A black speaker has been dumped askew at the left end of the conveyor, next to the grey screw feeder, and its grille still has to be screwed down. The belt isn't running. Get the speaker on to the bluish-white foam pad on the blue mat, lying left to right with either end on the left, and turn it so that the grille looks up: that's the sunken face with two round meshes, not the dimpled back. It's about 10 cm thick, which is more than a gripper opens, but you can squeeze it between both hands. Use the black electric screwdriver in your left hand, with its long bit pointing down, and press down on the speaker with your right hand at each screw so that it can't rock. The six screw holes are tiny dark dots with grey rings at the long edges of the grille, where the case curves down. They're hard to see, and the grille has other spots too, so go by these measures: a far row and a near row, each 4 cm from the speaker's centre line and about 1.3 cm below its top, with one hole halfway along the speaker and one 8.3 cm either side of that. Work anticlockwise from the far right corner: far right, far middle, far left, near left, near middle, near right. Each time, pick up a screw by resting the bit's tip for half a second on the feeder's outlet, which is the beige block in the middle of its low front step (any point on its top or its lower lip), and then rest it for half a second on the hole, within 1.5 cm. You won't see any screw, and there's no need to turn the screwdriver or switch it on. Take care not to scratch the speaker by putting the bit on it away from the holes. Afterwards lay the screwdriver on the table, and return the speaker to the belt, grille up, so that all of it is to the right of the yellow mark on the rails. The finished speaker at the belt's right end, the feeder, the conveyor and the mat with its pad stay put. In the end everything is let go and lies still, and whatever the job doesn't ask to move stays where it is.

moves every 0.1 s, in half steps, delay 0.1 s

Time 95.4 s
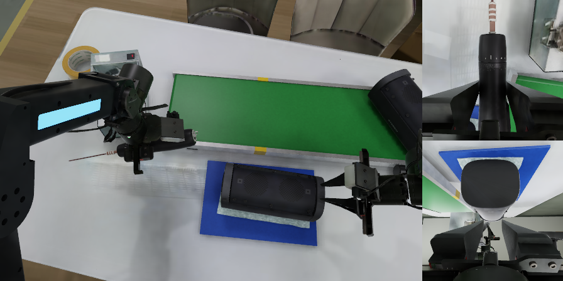C566 R560659291419558513484500401029 L462664320509599506489495599036

R495496494494500505500 L511416529511482452490
R495498493494502505500 L514414531513484452490
R493500491494502505500 L514412531513484452490
R493498491494502505500 L516410532514484450490
R495498493494500505500 L516408532514486448490
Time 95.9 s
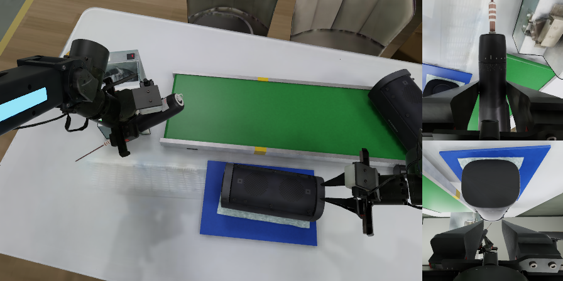C566 R560659291420558513483500401029 L461648326535592517471494595036

R495498493494500505500 L516404532516486450490
R493498493494500505500 L512402535516488450490
R493498491493502507500 L510400535518490448490
R493498491493502507500 L504400536520492445490
R493498491494502505500 L500396536524494445490
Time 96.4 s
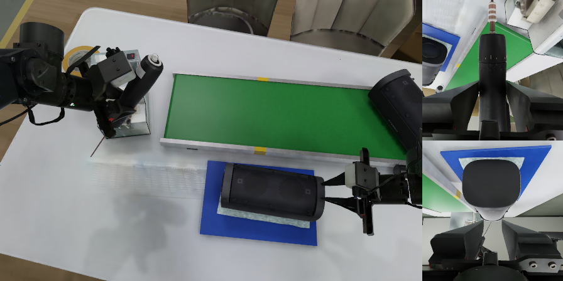C566 R560658291420558513483500401029 L460633331557576530455498589036

R493498491494502505500 L494396537526498445490
R495498493494500505500 L488398536526502447490
R495496494494500505500 L480398533528508446490
R495496493494502505500 L476400533530510448490
R493498491493502507500 L469404530532514448490
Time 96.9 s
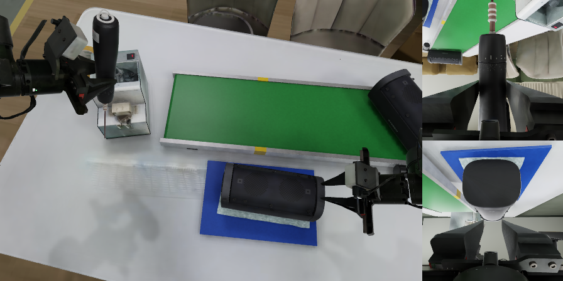C566 R560658291420558513483500401029 L453618339575549544448503585036

R493498491494500505500 L465408528533514450490
R495498493494500505500 L476422523531516458490
R493498493494502505500 L488438517527514471490
R493498491494502505500 L499450510522514477490
R493498491494500505500 L500456502518512484490
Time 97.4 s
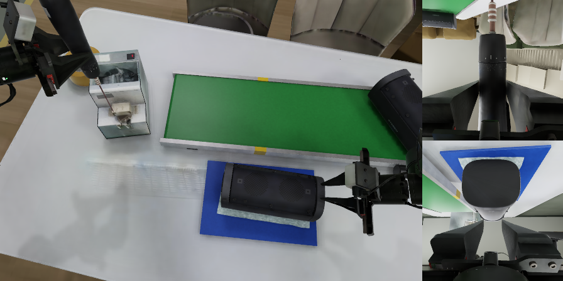C566 R560658291420558513483500401029 L444608346585521549449505586036

R495498493494500505500 L506470497513512492490
R495498494494502505500 L512480497510510497490
R495498493494502505500 L516488496510510499490
R493498493494500505500 L518488498510508501490
R493498493494500505500 L514488500510508503490
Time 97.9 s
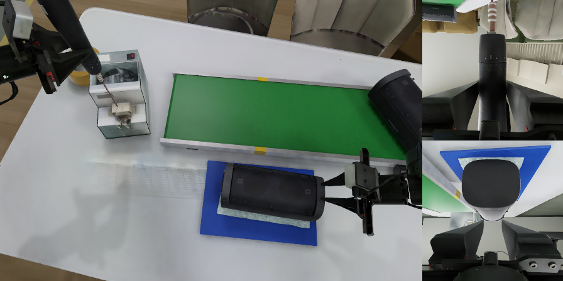C566 R560658291420558513483500401029 L445608347586518548451505587036

R495498493494502505500 L508484499510508501490
R495498491495502507500 L506480499510508499490
R493498491495500507500 L504476500512506499490
R493498493494500505500 L504474500512506499490
R493498493493502505500 L504474500512508499490
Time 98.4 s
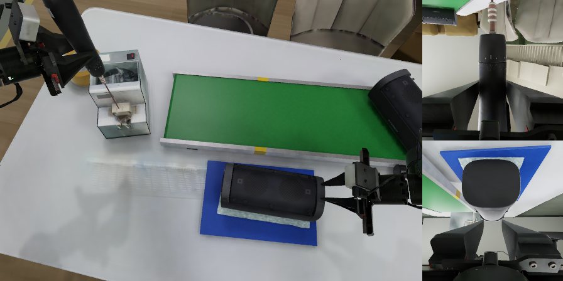C566 R560658291420558513484500401029 L446610347586519548451505587036

R495498491493502505500 L506474497512508499490
R495498493494502505500 L506474497512508497490
R493498493494500505500 L506474497512508497490
R493498493494502505500 L506474497512508497490
R495498493494502505500 L506476495510508497490
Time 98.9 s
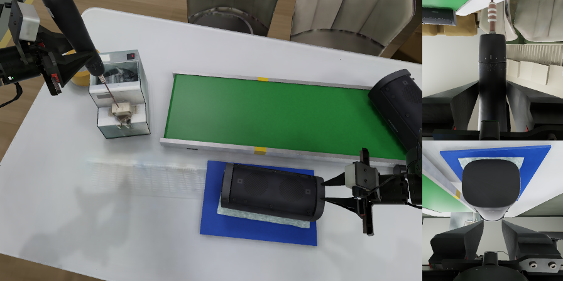C566 R560658291420558513484500401029 L446609347586519548450504587036

R495498493494502505500 L506476495510508499490
R495498493494500505500 L506476495510508497490
R493498493494500505500 L506474497510508497490
R493498493494500505500 L506474497512508499490
R493498491495502507500 L506474497512508499490
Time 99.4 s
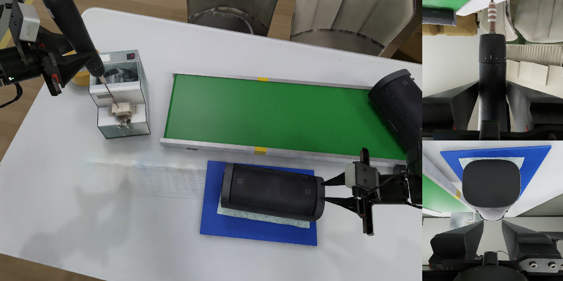C566 R560658291420558513483500401029 L446610347586519548450504587036

R495498491495502507500 L506474497510508497490
R493498491494500505500 L508480499512508499490
R493496493494500505500 L510486501514510500490
R493496493493500507500 L512492503516510502490
R495496491493500507500 L512496503518510502490
R493498491493500505500 L510494503514508502490
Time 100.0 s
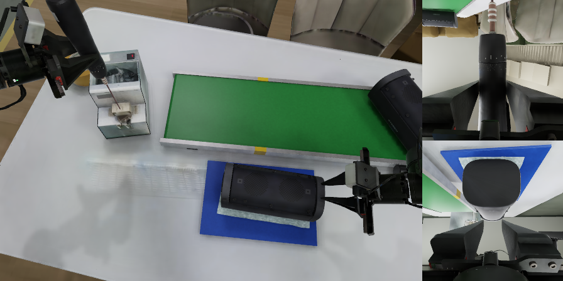C566 R560658291419558513484500401029 L447612347586520547451503587036

R493498491494502505500 L508494501510506503490
R493500491494502505500 L508492499508504501490
R495498493494502505500 L506490499508504499490
R495496494494502505500 L504490500506506499490
R495496493494500505500 L504492500506504499490
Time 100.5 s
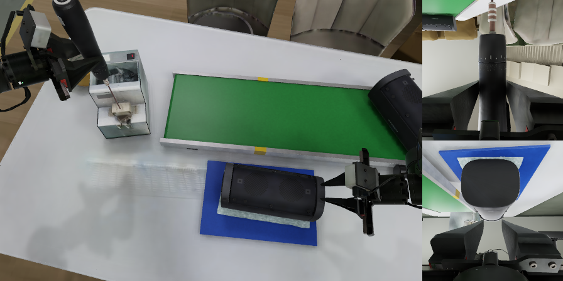C566 R560658291419558513484499401029 L447614348585521548451501587036

R495496493494500505500 L504494500504504500490
R493498493494502505500 L502496500
R493498493494502505500 L502494500504504500490
R495498493494502505500 L504492500506504499490
R495496493494500505500 L502476498510506497490
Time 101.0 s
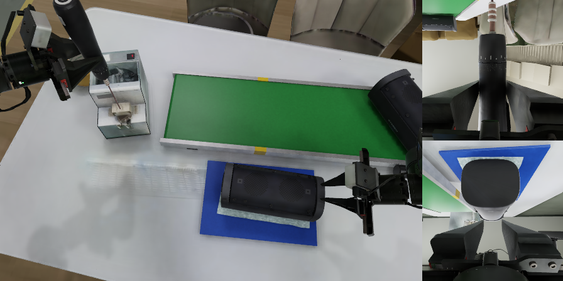C566 R560658291419558513484499401029 L447614348585521548451501587036

R495496493494500505500 L500460496513508494490
R493496493494502505500 L511446475513510494490
R493498493494502505500 L525434451514514496490
R495498493494500505500 L546430442514518496490
R495498493494500505500 L560438445513522494490
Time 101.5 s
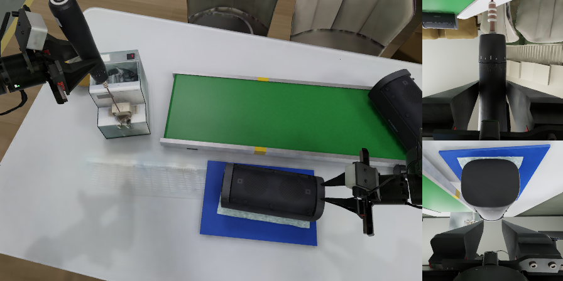C566 R560658291419558513484499401030 L449610343586520548451501587036

R493498493494500505500 L573456455509524495490
R493498491494502505500 L577464465509524495490
R495498491494502505500 L579466469509524495490
R495498493494502505500 L579470471511524495490
R495506494494500505500 L575468473511522495490
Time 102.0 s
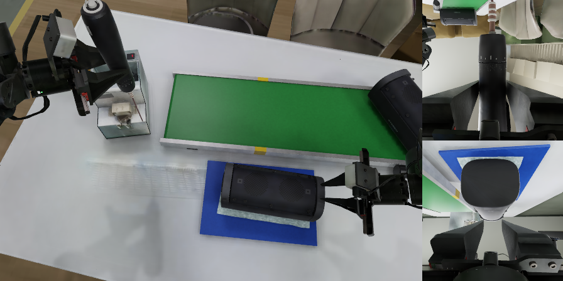C566 R560658291419558513484499401030 L463607335591520537462501592036

R495516493494500505500 L575468473511522495490
R493522493494500505500 L575468473511522495490
R493524493494502505500 L575468473511522495490
R495522493494502505500 L575470473509520495490
R497520490494500503500 L573470474509520495490
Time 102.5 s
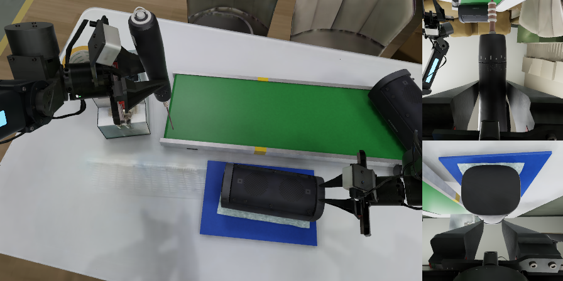C566 R560662291419558513484499401030 L483606329595518524476502597036

R496516486494498501500 L573470474509520495490
R500520484494498497500 L573468474511520493490
R502524484491496493500 L576470475511520493490
R504528481491496493500 L576472477511520493490
R504528481491494491500 L574476478509520495490
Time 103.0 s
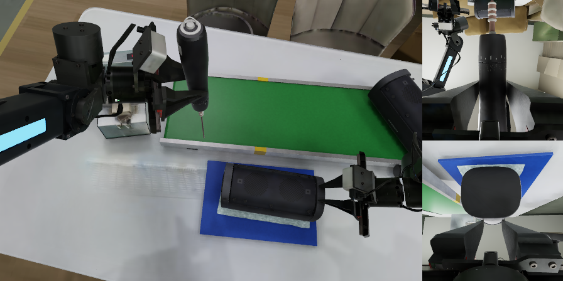C566 R560663291419556514482499402030 L500605323598517512488503599036

R504528481491494491500 L574472479509520495490
R504526481491494491500 L574470479509520493490
R504526481491494491500 L574472478509520493490
R504526481491494491500 L574474478509520493490
R504528481491494491500 L574472478509518493490
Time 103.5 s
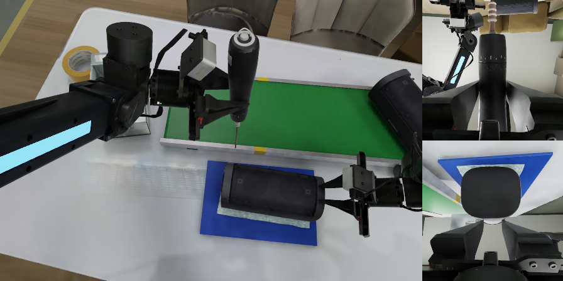C566 R560663291418556514482499402030 L518605317599516499501504600036

R504528481491494491500 L574472478509518493490
R504526481491496491500 L574470478511520493490
R504526481491496491500 L574470478511520491490
R504526481491494491500 L574474476507518491490
R504526481493494491500 L574474476507518493490
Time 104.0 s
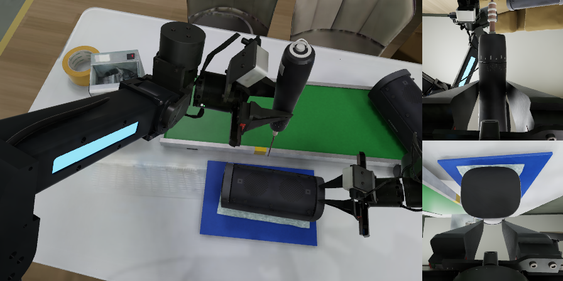C566 R560663291418556514482499402030 L535605311598515487513504599036

R504526481493494491500 L574470478509518493490
R504526481491494491500 L570470478509518491490
R504526481491494491500 L562476479507516491490
R504526481491494491500 L546476483507514493490
R504526481491494491500 L537478488509512493490
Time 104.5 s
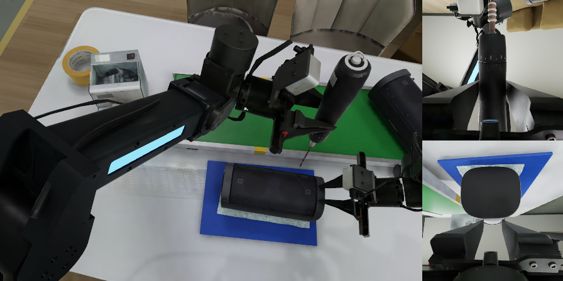C566 R560663291418556514482499402030 L551605306596514476524504597036

R504526481493494491500 L529480491509510493490
R504528481493494491500 L527484489509508493490
R504526481491494491500 L523482489509508493490
R504526481491494491500 L517478494511506493490
R504526481491494491500 L512480497513504492490
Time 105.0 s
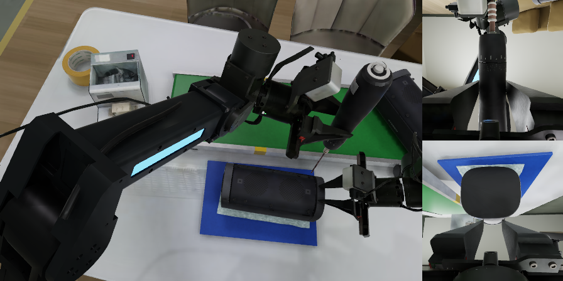C566 R560663291418556514482499402030 L557606304595514472528505596036

R504528481493494491500 L510484497513504492490
R504528481493494491500 L509488495513504494490
R504526481491494491500 L511490493511504495490
R504526481491494491500 L507484495511504493490
R504526481491494491500 L506480497511506491490
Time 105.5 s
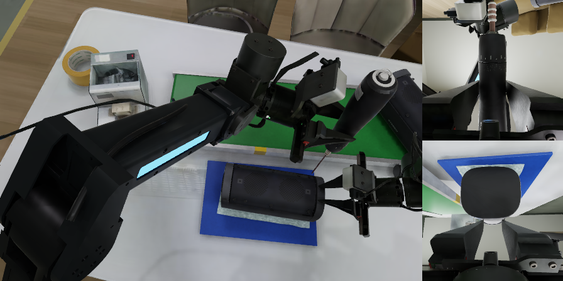C566 R560663291418556514482498402030 L558608303595516473527503596036

R504526481493494491500 L504476500511506491490
R504526481493494491500 L504474500511506491490
R504526481491494491500 L502472498509506491490
R504526481491494491500 L502472498509506491490
R504526479491494491500 L502472498509506491490
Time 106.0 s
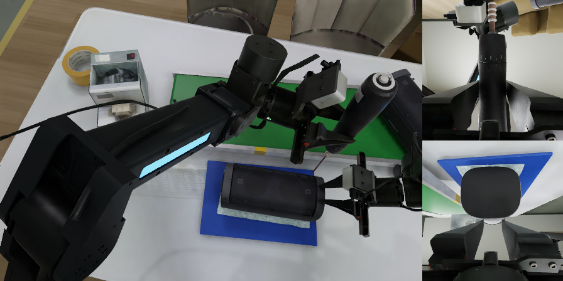C566 R560663291418556514482498402030 L558609303595517473527503596036

R504526481493494491500 L502472498509506491490
R504528481493494491500 L502472498509506491490
R504526481491494491500 L502472498509506491490
R504526481491494491500 L502476498509504491490
R504526479491494491500 L502484498505504493490
R504526481493494491500 L500490500
R504526481493494491500 L500492500
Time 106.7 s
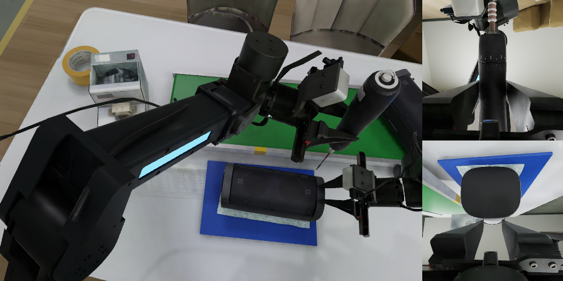C566 R560663291418556514482498402030 L559607303595514471529499596036

R504526481491494491500 L500494500
R504526481491494491500 L500496500
R504526481491494491500
R504526481493494491500
R504526481493494491500
R504526481493494491500
R504526481493494491500
R504526481493494491500
R504526481493494491500 L504514498502498504490
R504526481493494491500 L507530495501496506490
R504526481493494491500 L511546493501494510490
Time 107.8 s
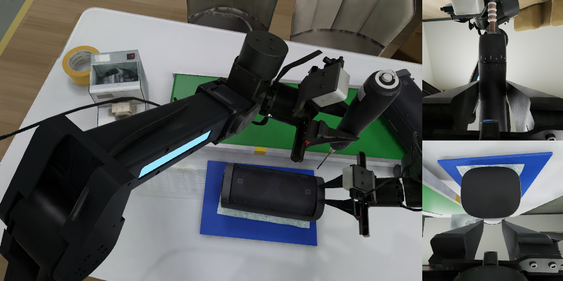C566 R560663291418556514482498402030 L559607303595514471530498595036

R504526481493494491500 L513554490501494512490
R504526481493496491500 L509550493499496510490
R504526481493494491500 L504542496499496508490
R504526481493494491500 L500534498497496508490
R504526481491494491500 L500528500497496508490
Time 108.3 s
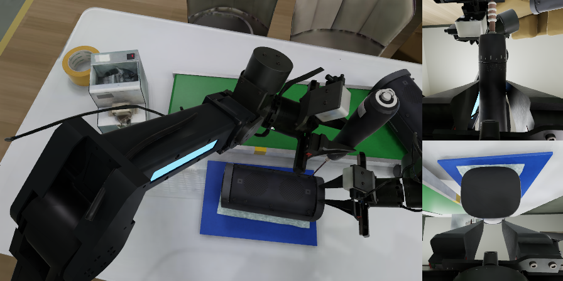C566 R560663291418556514482499402030 L561615301594519473527499596036

R504526481491494491500 L500524498497498506490
R504526481491494491500 L500522498
R504526481493494491500 L500522498496498504490
R504526481493494491500 L500524498497498506490
R504526481493494491500 L500522498496498504490
R504526481493494491500 L500520498
R504526481493494491500 L500498500500500500490
R504526481493494491500 L500480500502502496490
R504526481493494491500 L483460506502498496490
R504526481493494491500 L465442512502496496490
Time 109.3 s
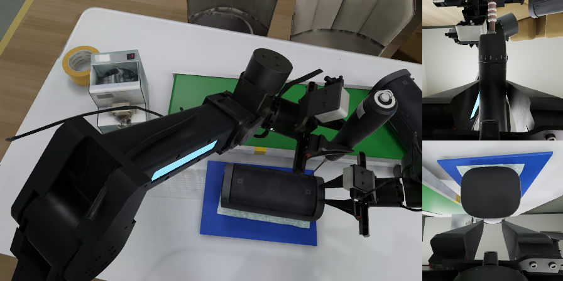C566 R560663291418556514482498402030 L560615301594520474527500596036

R504526481493494491500 L447450516502492496490
R504526481493494491500 L434472524500490498490
R504526481493494491500 L428498524496488500490
R504526481493494491500 L428502524496486500490
R504526481493494491500 L430496522500488498490
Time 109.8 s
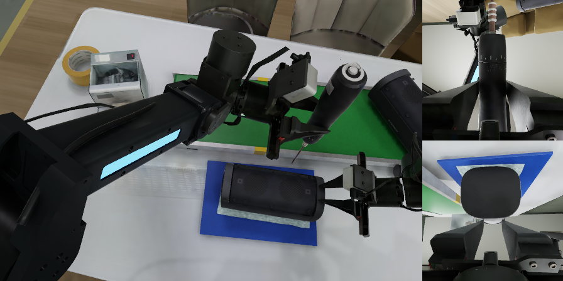C566 R560663291418556514482498402030 L546608307597519482518499598036

R504526481493494491500 L432492520502490498490
R504526481493494491500 L432494520500490498490
R504526481493494491500 L430498522500488498490
R504526481493494491500 L430498522500488498490
R504526481493494491500 L430496522500490498490
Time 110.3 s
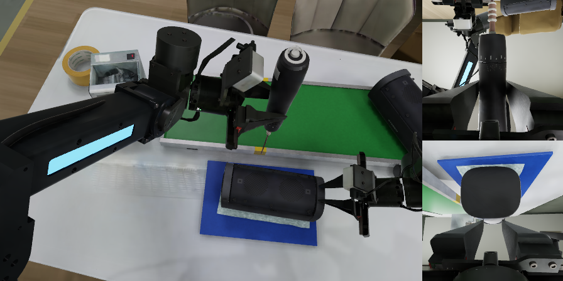C566 R560663291418556514482498402030 L530607314598518493507500600036

R504526481493494491500 L430496520502490498490
R504526481493494491500 L432498518502490498490
R504526481493494491500 L432498518500490498490
R504526481493494491500 L432498520500490498490
R504526481493494491500 L430498520500490498490
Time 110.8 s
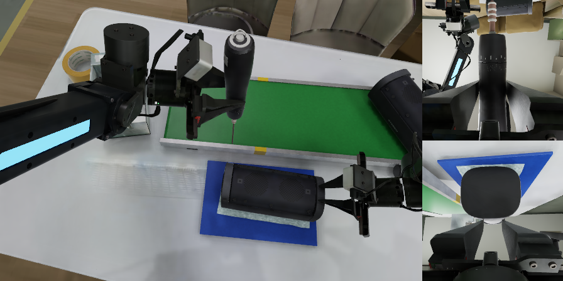C566 R560663291418556514482498402030 L513607320599516504496501600036

R504526481493494491500 L432500520500490498490
R504526481493494491500 L432500518500490500490
R504526481493494491500 L432500518500490500490
R504526481493494491500 L431500516498490498490
R504526481493494491500 L431504516496490498490
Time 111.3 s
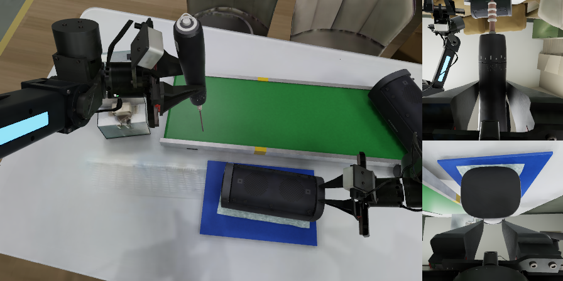C566 R560663291418556514482498402030 L496606327598515515485500599036

R504526481493494491500 L433502516496490498490
R504526481493494491500 L433502516498490498490
R504526481493494491500 L433500516498490498490
R504526481493494491500 L434498518498490496490
R504526481493494491500 L434500518498492496490
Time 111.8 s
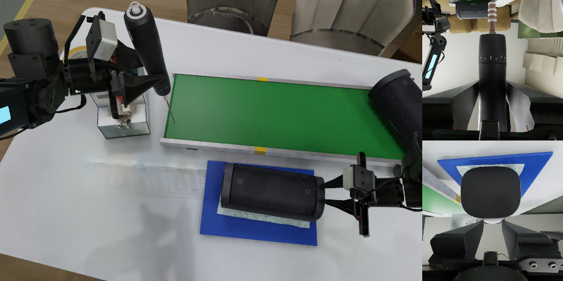C566 R560663291418556514482498402030 L479606333596515526474501597036

R504526481493494491500 L434502520498492496490
R504526481493494491500 L434504518496492498490
R504526481493494491500 L434506518496490498490
R504526481493494491500 L434506518496490496490
R504526481493494491500 L436506517495492494490
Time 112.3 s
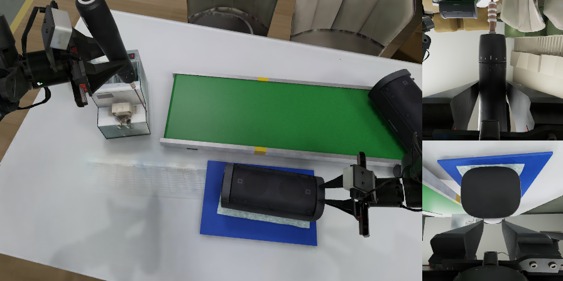C566 R560663291418556514482498402030 L461605340592514536464500593036

R504526481493494491500 L440504517495492494490
R504526481493494491500 L449504512496494496490
R504526481493494491500 L461504508496496496490
R504526481493494491500 L473510507494498497490
R504526481493494491500 L480514504494498499490
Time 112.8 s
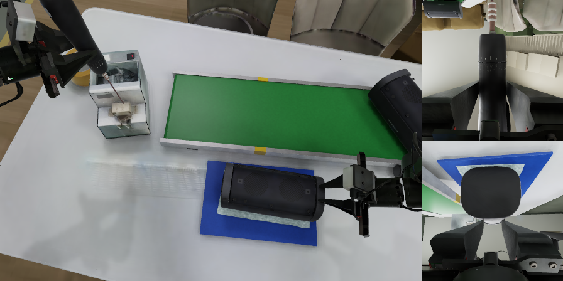C566 R560663291418556514482498402030 L448605345589513544456501590036

R504526481493494491500 L486516504
R504526481493494491500 L488514503496498500490
R504526481493494491500 L494512501
R504526481493494491500 L502514500
R504526481493494491500 L506518499496500500490
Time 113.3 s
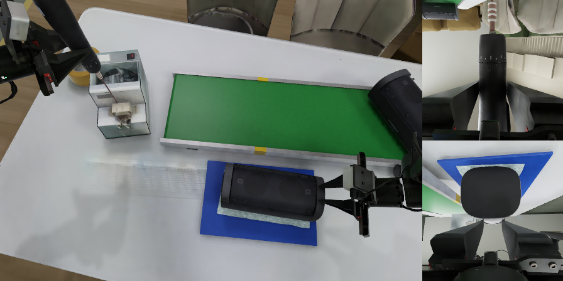C566 R560663291418556514482498402030 L444607347588514546454501589036

R504526481493494491500 L510522501494498503490
R504526481493494491500 L512524499494500503490
R504526481493494491500 L510520497
R504526481493494491500 L507514495
R504526481493494491500 L506510495
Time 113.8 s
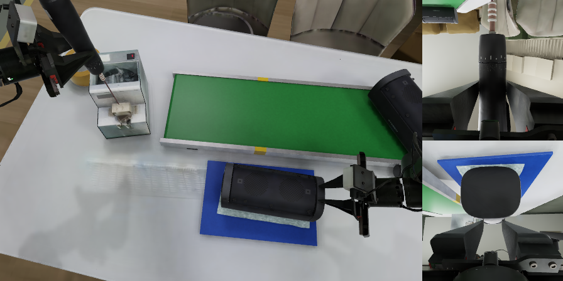C566 R560663291418556514482498402030 L445609347587516546453500588036

R504526481493494491500 L506508495
R504526481493494491500 L506508495
R504526481493494491500 L506508495
R504526481491494491500 L504508496
R504526481493494491500 L502508496
R504526481493494491500 L500504498
R504526481493494491500 L500502498
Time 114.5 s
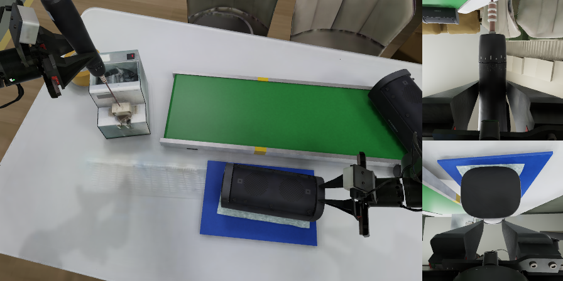C566 R560663291418556514482498402030 L446610347587516546453502588036

R504526481493494491500
R504526481493494491500
R504526481493494491500
R504526481493494491500
R504526481493494491500
R504526481493494491500 L500504500500498502490
R504526481493494491500 L500506502
R504526481493494491500 L505512506502496504490
R504526481493494491500 L509516509503496508490
R504526481493494489500 L511522507499496506490
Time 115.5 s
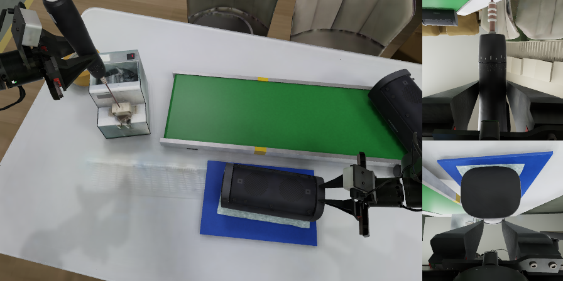C566 R560663291418556514482498402030 L446612347586518547452501588036

R504526481493494491500 L506524503494496505490
R504526481493494491500 L500520502494496503490
R504526481493494491500 L498520502494496503490
R504526481491494491500 L498520502494496503490
R504526481491494491500 L496522502492496503490
R504526481493494489500 L496526502492496503490
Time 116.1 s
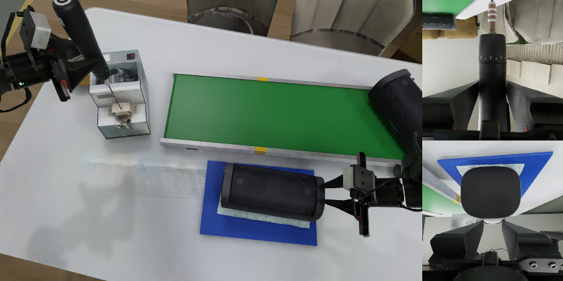C566 R560663291418556514482498402030 L448614348586520548451501587036

R504526481493494489500 L496528502490494503490
R504526481493494489500 L496524502492494503490
R504526481493494491500 L496522502494494503490
R504526481493494491500 L496504500498498500490
R504526481493494491500 L496484500504500500490
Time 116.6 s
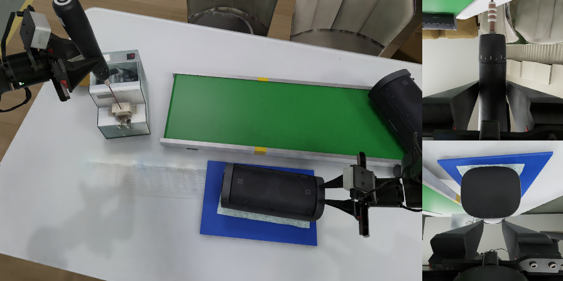C566 R560663291418556514482499402030 L448614348586520547452501587036

R504526481491494491500 L508466483502502498490
R504526481491494491500 L522448467502504498490
R504526481491494491500 L546450461502510498490
R504526481493494489500 L564466463502514498490
R504526481493494489500 L574486463498516496490
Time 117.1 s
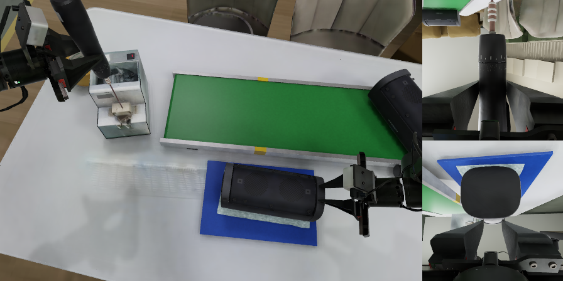C566 R560663291418556514482498402030 L452607343587519545454499589036

R504526481493494489500 L575490467498514496490
R504526481493494491500 L573488472502514498490
R504526481493494491500 L571488474504514498490
R504526481493494491500 L570490474502512498490
R504526481491494491500 L570490476502510498490
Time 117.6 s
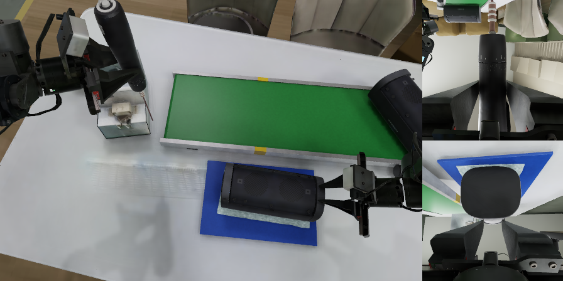C566 R560663291418556514482499402030 L470607335593517533466502594036

R504526481491494491500 L570488476502510498490
R504526481491494489500 L570488476502512500490
R504526481493494489500 L570490478502510500490
R504526481493494489500 L570492478502510498490
R504526481493494489500 L570490478502510498490
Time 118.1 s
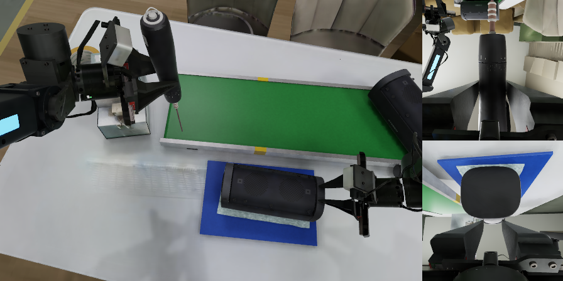C566 R560663291418556514482498402030 L487606328596516522477504597036

R504526481493494489500 L570490478502510498490
R504526481493494491500 L570494478502510498490
R504526481493494491500 L570496480502510498490
R504526481493494491500 L570496480502508498490
R504526481491494491500 L570494482502508500490
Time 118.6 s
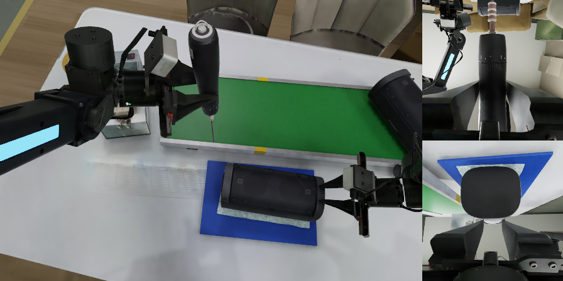C566 R560663291418556514482499402030 L505606321598514510489505599036

R504526481491494491500 L573490484504508498490
R504526481491494491500 L573492484504508498490
R504526481493494489500 L573494484502508498490
R504526481493494489500 L571490484502508498490
R504526481493494489500 L567490486504506498490
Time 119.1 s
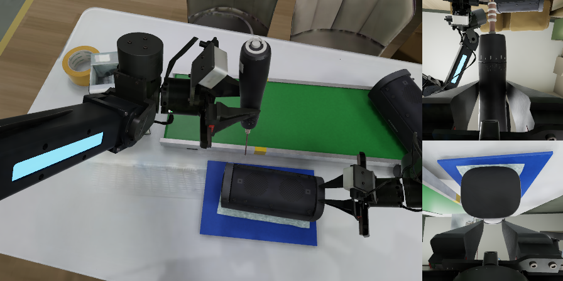C566 R560663291418556514482498402030 L522606314599513499500506600036

R504526481493494491500 L559490489504504498490
R504526481493494491500 L548492495504502498490
R504526481491494491500 L536496498504500498490
R504526481491494491500 L528500501506498499490
R504526481491494489500 L524502501506498499490
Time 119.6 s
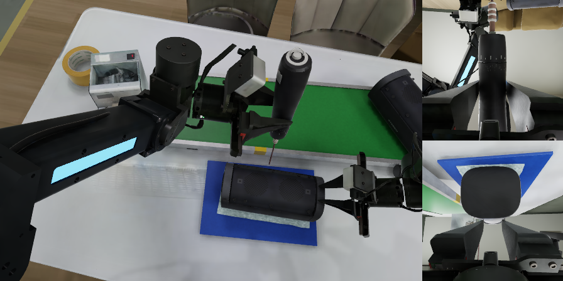C566 R560663291418556514482498402030 L533606309599513491508506600036

R504526481493494489500 L523500503506498499490
R504526481493494489500 L515498506506496499490
R504526481493494489500 L511500507508494501490
R504526481493494489500 L509502507508494501490
R504526481493494491500 L511506505508496501490
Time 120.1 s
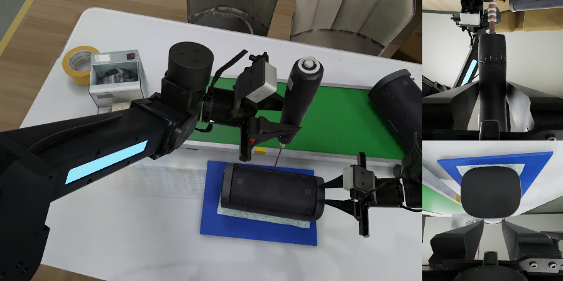C566 R560663291418556514482499402030 L537608308599514490509505599036

R504526481493494491500 L510508503508496501490
R504526481493494491500 L509506505508496501490
R504526481491494491500 L505500507506494501490
R504526481491494491500 L501498510504494500490
R504526481491494491500 L501496510504494500490
